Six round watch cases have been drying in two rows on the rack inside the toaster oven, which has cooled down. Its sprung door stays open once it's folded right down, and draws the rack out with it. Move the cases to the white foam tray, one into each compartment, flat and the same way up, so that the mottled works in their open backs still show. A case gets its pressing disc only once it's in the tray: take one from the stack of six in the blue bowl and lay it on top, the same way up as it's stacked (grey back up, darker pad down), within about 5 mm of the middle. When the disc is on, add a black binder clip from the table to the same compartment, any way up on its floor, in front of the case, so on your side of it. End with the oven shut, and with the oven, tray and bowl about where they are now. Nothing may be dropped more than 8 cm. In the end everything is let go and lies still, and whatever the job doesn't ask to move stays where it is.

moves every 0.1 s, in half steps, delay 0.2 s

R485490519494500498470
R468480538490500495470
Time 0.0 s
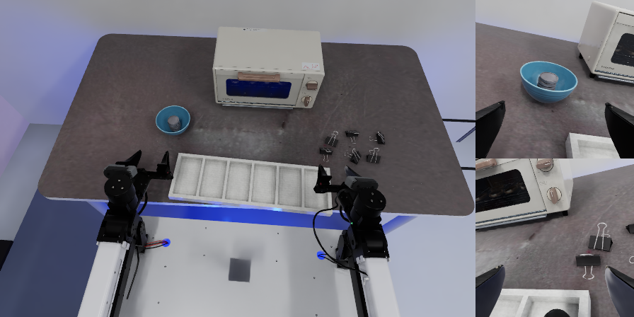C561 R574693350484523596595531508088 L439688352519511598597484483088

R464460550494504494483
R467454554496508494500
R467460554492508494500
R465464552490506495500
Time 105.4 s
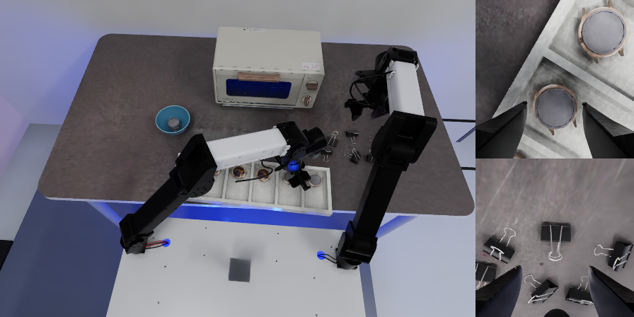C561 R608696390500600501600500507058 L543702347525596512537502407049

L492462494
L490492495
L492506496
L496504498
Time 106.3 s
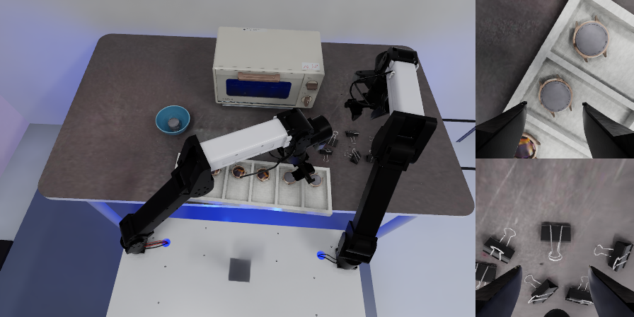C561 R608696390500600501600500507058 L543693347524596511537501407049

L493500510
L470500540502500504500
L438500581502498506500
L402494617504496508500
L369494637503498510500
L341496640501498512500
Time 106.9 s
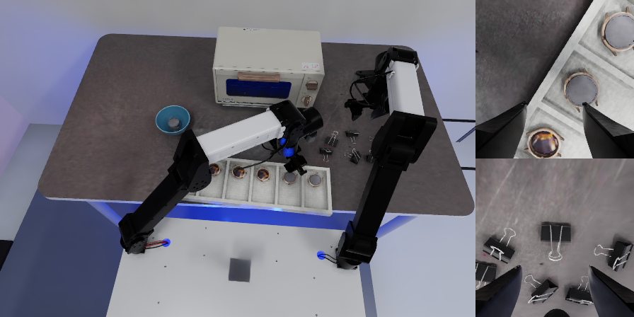C561 R608696390500600501600500507058 L532694360521597511539502408049

L317498633499500512500
L298496616499500510500
L290496593497502510500
L295496568494502506500
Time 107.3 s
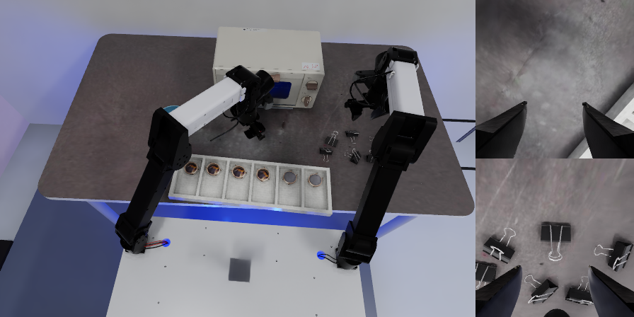C561 R608696390500600501600500507058 L497694387513599511544504410049

L306498544492504506500
L325498521492504504500
L358498503494504502500
L396496495496504500500
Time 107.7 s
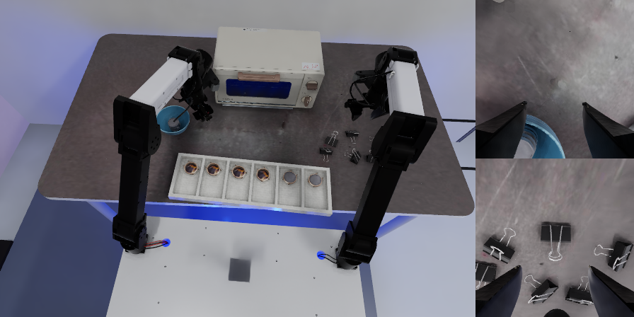C561 R608696390500600501600500507058 L458694398508599507547502412049

L440496493
L480496495
L502496496
L506496498
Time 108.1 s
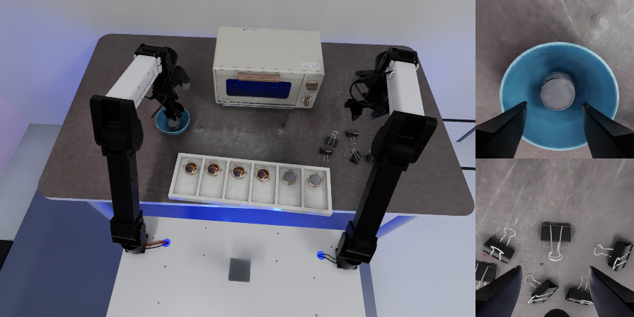C561 R608696390500600501600500507058 L443694398507600505546501411049

L506496498
L506496498
L506496498
L504496498
hold
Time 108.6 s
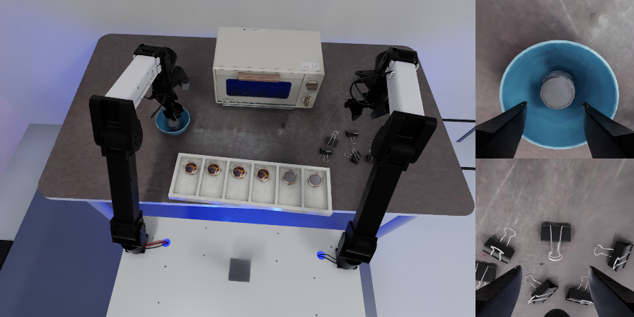C561 R608696390500600501600500507058 L444693398508600505545501411049

hold
L500518498
L498530498
L498532500
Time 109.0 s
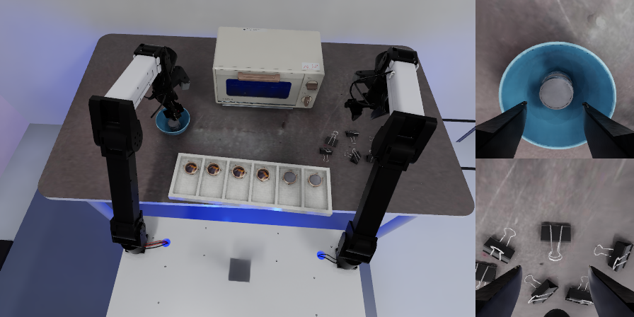C561 R608696390500600501600500507058 L444694397508600505545501411049

L498526502
L498520502
L498516504
L500514504
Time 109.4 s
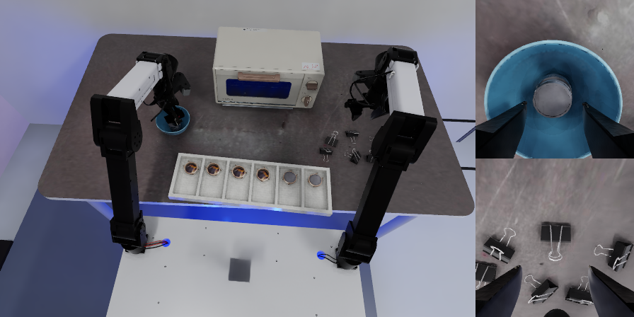C561 R608696390500600501600500507058 L444700397508600505545500411049

L500516502
L500518502
L500516502
L500510502
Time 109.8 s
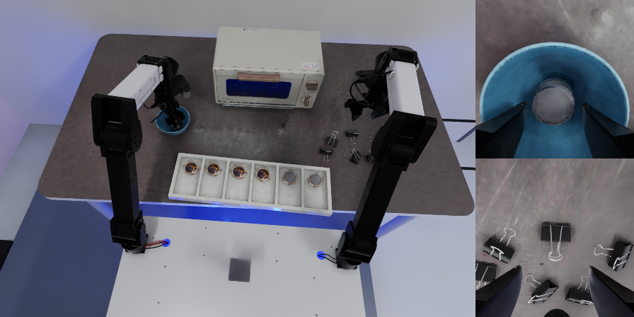C561 R608696390500600501600500507058 L444702397508600505545501411049

L500506500
L500504500
L498504500
hold
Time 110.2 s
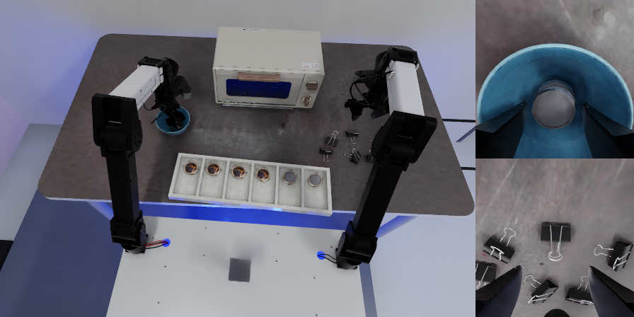C561 R608696390500600501600500507058 L444703397508599506545501411049

hold
L500500500500500500476
L500500500500500500476
L500500500500500500487
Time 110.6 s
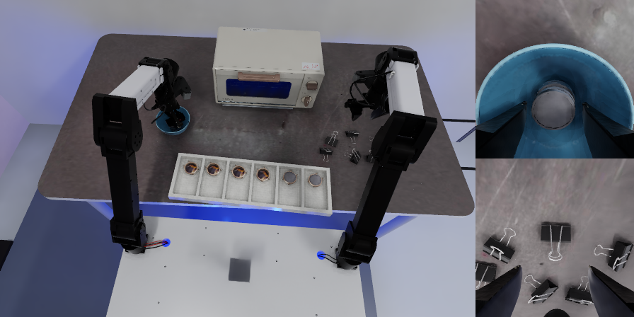C561 R608696390500600501600500507058 L444703397508600505545501411039

L500500500500500500488
L500500500498500500488
L500500500500500500488
L500480500
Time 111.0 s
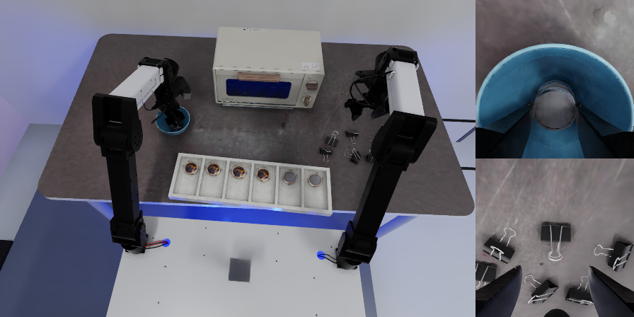C561 R608696390500600501600500507058 L444704397508600505545501411038

L498460500
L500442500
L498438496
L500460494
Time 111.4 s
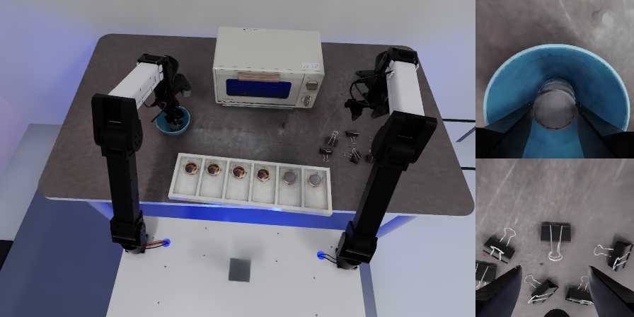C561 R608696390500600501600500507058 L444698398508599505545501411038

L498484496
L500496498
hold
hold
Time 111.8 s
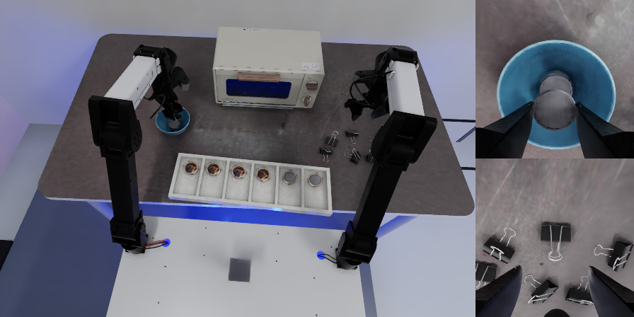C561 R608696390500600501600500507058 L444693397508600505545501411038

L512498497
L546498492
L593500479
L638500461
L665500442
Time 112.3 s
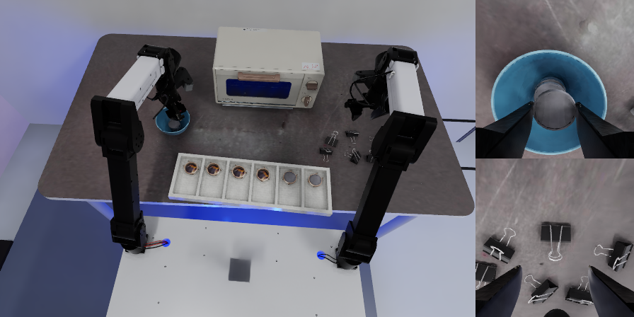C561 R608696390500600501600500507058 L452693395509600505543501410038

L676500419
L677500399500492500490
L668500381500492500490
L652500370500490500490
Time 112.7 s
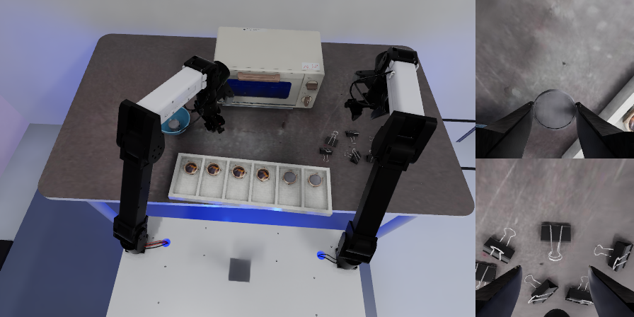C561 R608696390500600501600500507058 L486694380509600504541500409038

L626500369502490500490
L598502383502490500490
L569500406502492500490
L537498444504492500490
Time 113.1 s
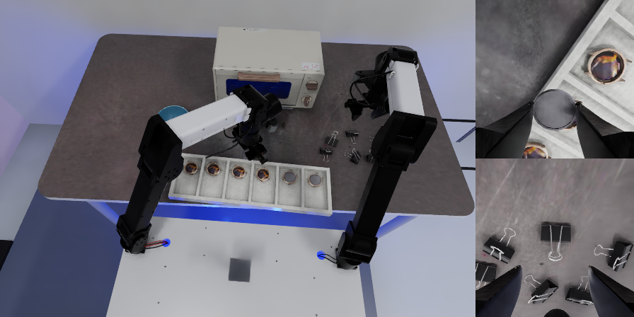C561 R608696390500600501600500507058 L513694354509600503542499409038

L513498483504492500490
L500498504504494500490
L498498508
L500498506
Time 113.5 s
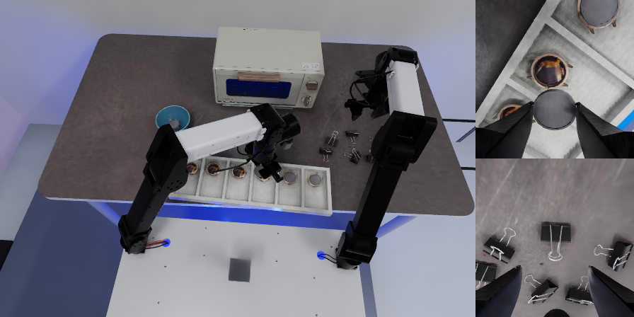C561 R608696390500600501600500507058 L517694346508600503544499410038

L500498506
L500498506
L500498504
hold
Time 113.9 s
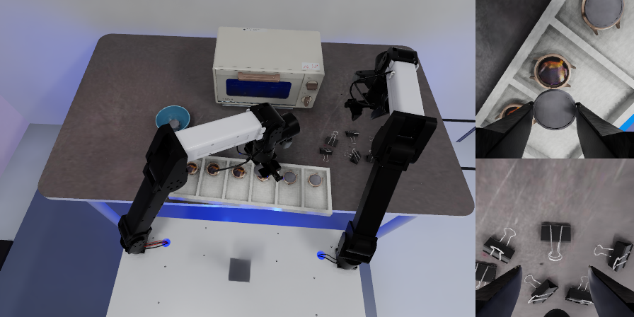C561 R608696390500600501600500507058 L517694347508600504545499411038

hold
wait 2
L512518507
L525534517
L523550517
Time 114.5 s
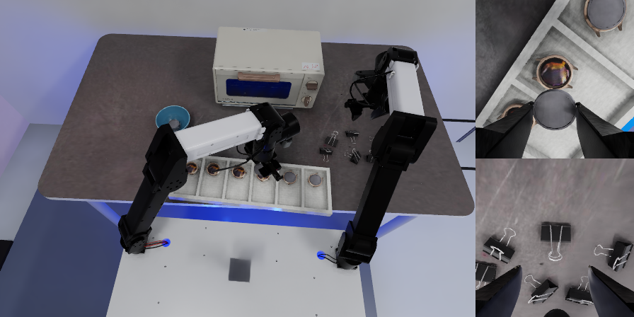C561 R608696390500600501600500507058 L518694347509600505545500411038

L513552511
L506542506
L502536504
L502522504
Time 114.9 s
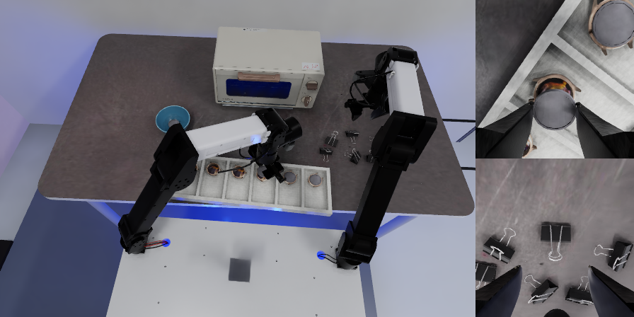C561 R608696390500600501600500507058 L521703349509600504545500411038

L500512504
L500506502500500500514
L498504500500500502512
L498478502500500502509
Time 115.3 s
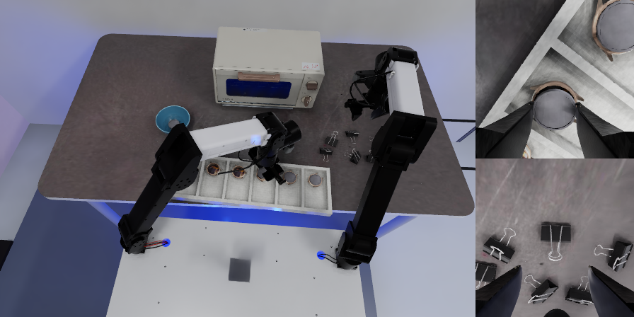C561 R608696390500600501600500507058 L521705349509599505545500411040

L500454500
L498436498
L494432496
L494456496
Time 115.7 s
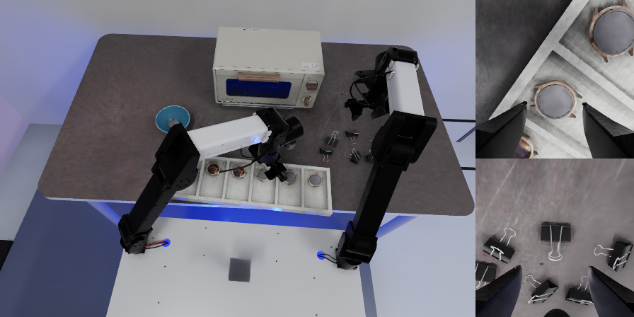C561 R608696390500600501600500507058 L522698350510599506545501411049

L494484496
L496500498
hold
hold
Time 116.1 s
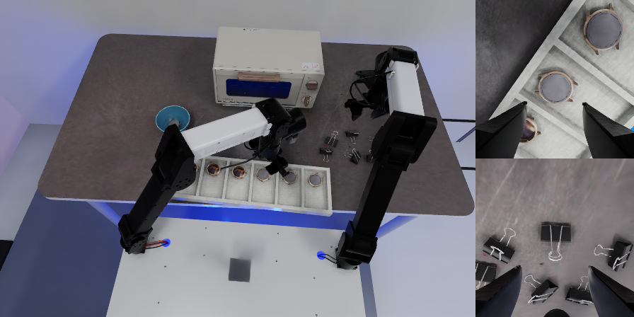C561 R608696390500600501600500507058 L521693350509599505545501411049

hold
hold
hold
hold
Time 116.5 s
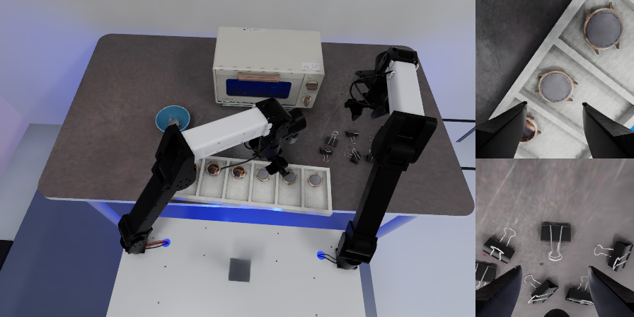C561 R608696390500600501600500507058 L521693350509600505545501411049

L493500510
L470500540
L440502579500498502500
L406500613500496502500
L374498629500496502500
L346498630500496502500
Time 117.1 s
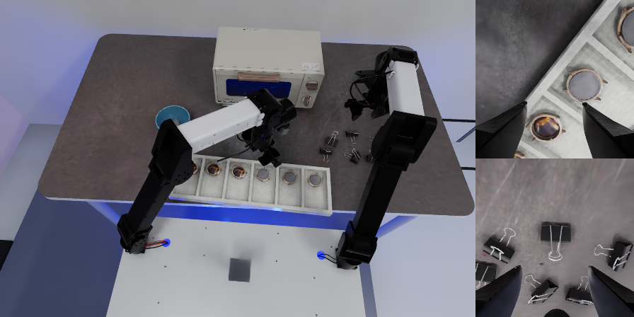C561 R608696390500600501600500507058 L511693363507600505549501413049

L326498623500496502500
L315498605500498502500
L314498584500500500500
L327498559498500500500
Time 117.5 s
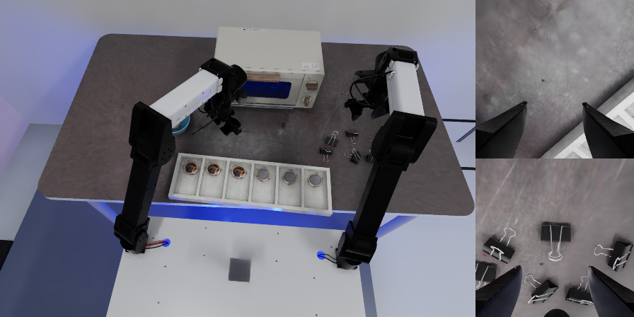C561 R608696390500600501600500507058 L478693387505600505555501417049

L350498540
L387498520498504498500
L432498505
L476496499
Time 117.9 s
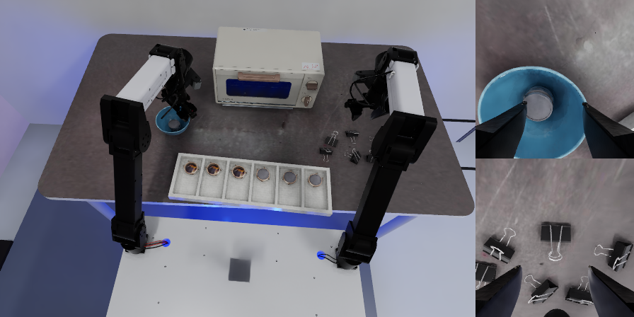C561 R608696390500600501600500507058 L447693397504600504558501418049

L502498496
L506498496
L506498498
L506496498
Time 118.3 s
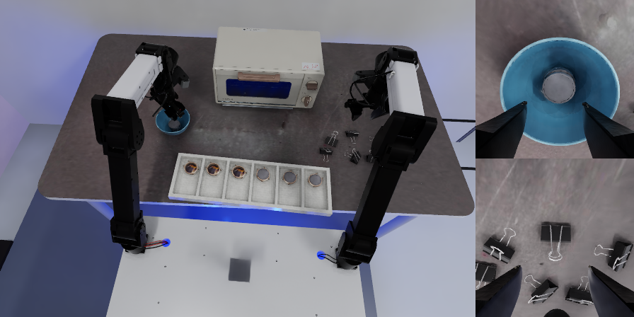C561 R608696390500600501600500507058 L443693397504600503557501417049

L506496498
L506498498
hold
hold
hold
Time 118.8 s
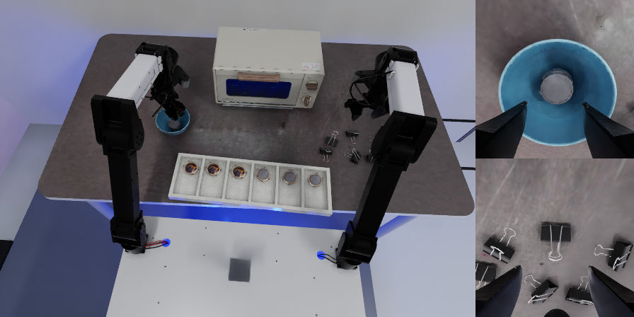C561 R608696390500600501600500507058 L444693397505600504556500417049

L500520498
L500536498
L500532502
L500526506
L500526504
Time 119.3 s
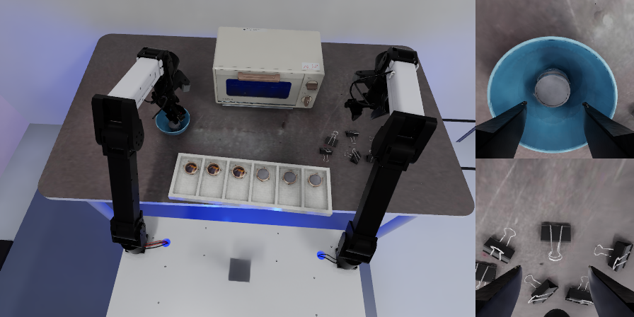C561 R608696390500600501600500507058 L444698396505600503556499417049

L500524502
L502520504
L502516504
L500518504
